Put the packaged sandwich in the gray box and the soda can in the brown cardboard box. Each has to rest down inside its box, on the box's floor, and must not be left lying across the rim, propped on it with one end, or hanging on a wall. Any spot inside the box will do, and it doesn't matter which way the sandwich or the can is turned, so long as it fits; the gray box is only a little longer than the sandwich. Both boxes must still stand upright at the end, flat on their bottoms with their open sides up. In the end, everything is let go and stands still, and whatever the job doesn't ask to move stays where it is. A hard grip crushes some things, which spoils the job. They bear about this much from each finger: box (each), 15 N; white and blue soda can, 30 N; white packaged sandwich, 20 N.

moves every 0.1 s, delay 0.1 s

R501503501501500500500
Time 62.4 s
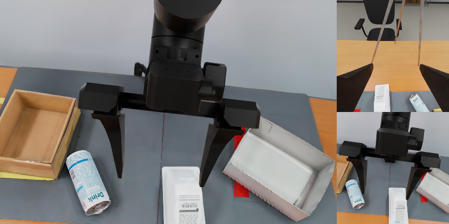C555 R505582283495561421400499506086

R502507502503500500500
R506522506510499500500
R510536510516498500500
R515549515523497499500
R518555518527497499500
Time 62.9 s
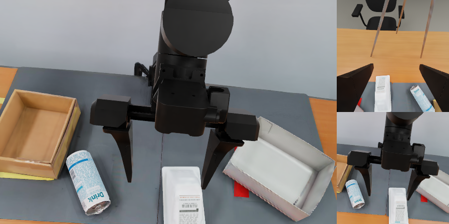C555 R508593287496574432400498504086

R519557520528497499500
R519558521529497499500
R518558520529497499500
R518557520529497499500
R516550517524497499500
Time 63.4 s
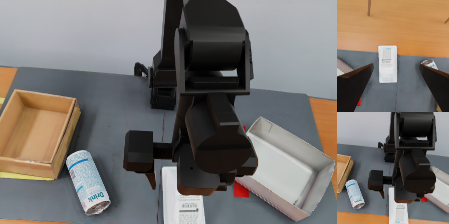C555 R517621297498597476400497497086

R514544514520498499500
R509527508512499500500
R504515504507499500500
R502504501
hold
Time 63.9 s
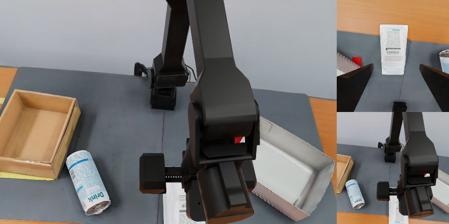C555 R521637302498600501400498494086

hold
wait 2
R500507501
R501515502
R501526504499500499495
R502533503499500499495
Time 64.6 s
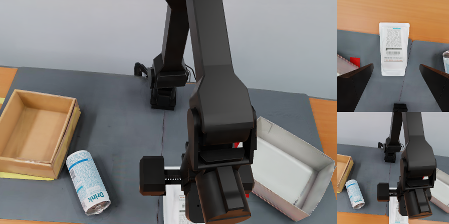C555 R522641303499600501400499494085

R501534502500500500494
R500530501
R500521500500500500494
R500514500500500500494
R500506500500500500494
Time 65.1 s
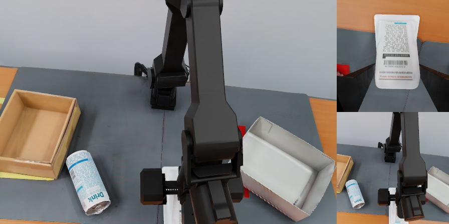C555 R522655303499600500400499493073

R500503500500500500494
R501501500500500500495
R500501500500500500494
R500501501500500500494
R500501501500500500495
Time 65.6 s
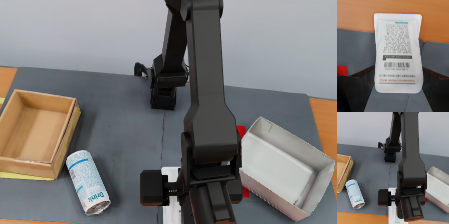C555 R522656303499600500400499494063

R500501501500500500494
R500500500500500500494
R500500500500500500494
hold
hold
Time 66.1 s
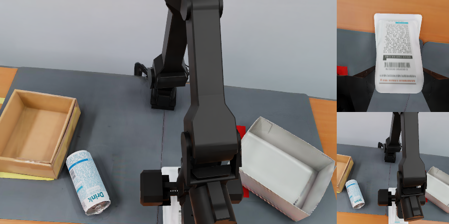C555 R522656303499600500400499494058

R501495500500500500495
R501491501500499500507
R508472502500496500500
R515456504499493500500
R530451509499486499500
R541455516500480500500
